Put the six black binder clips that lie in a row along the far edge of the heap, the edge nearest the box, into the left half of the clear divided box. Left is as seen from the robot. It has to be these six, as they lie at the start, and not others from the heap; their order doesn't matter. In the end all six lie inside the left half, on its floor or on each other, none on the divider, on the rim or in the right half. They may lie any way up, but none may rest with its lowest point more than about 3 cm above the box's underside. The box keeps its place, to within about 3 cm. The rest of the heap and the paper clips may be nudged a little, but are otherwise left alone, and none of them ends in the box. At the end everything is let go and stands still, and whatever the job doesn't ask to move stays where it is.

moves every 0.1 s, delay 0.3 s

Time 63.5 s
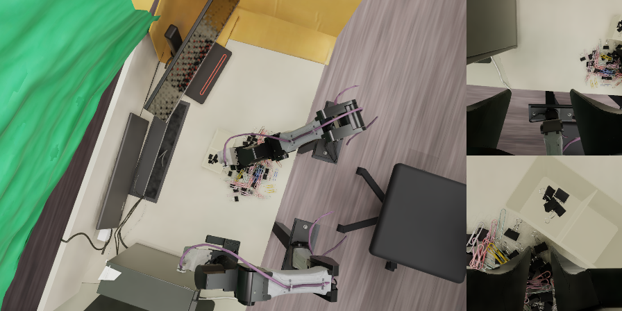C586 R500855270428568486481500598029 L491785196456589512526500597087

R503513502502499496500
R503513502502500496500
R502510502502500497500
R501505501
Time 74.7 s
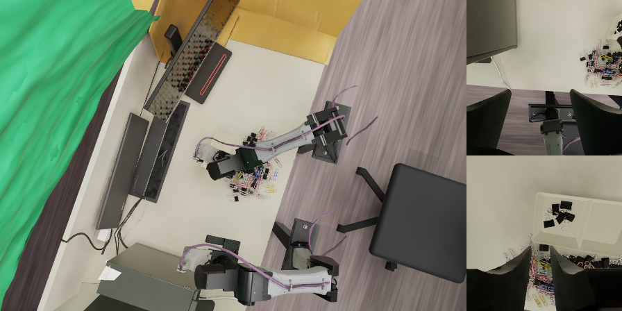C586 R491842263448586501529516594027 L491785196456589512526500597087

R509509499506503502500
R504509501504503501500
R504513501504502500500
R505515500504502499500
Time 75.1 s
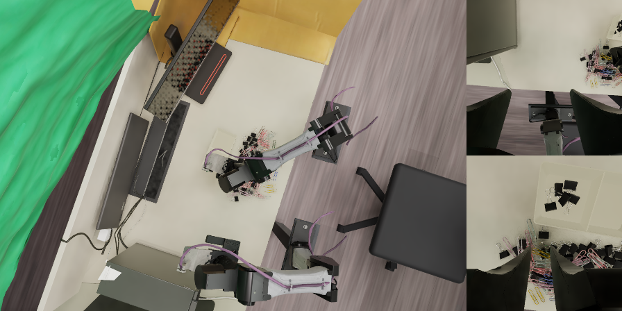C586 R498845259448585507526508596027 L491785196456589512526500597087

R506515499504501498500
R506513499503501499500
R502510499503502500500
R499509499502502500500
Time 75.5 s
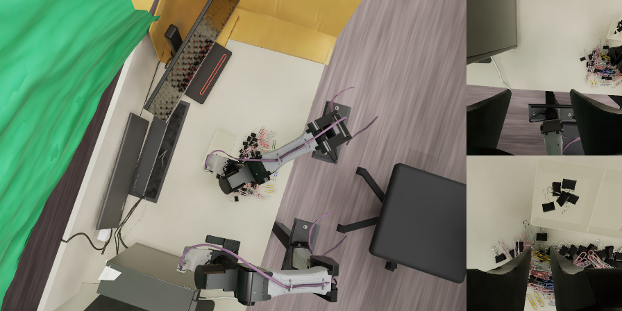C586 R498848259449585510527505596027 L491785196456589512526500597087

R496508499502502500500
R496504498
R495499498501502502500
R495495497500502503500
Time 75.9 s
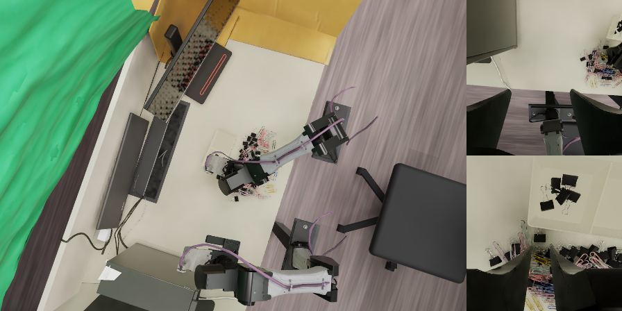C586 R499852260451586511527503596027 L491785196456589512526500597087

R494494497500502504500
R494494497500502504500
R495494497500502503500
R497495498500502502500
R497495497
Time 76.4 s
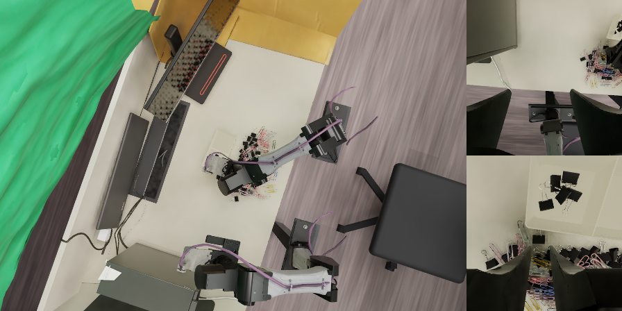C586 R499854260452587512527502596027 L491785196456589512526500597087

R498496497
R499498498
hold
hold
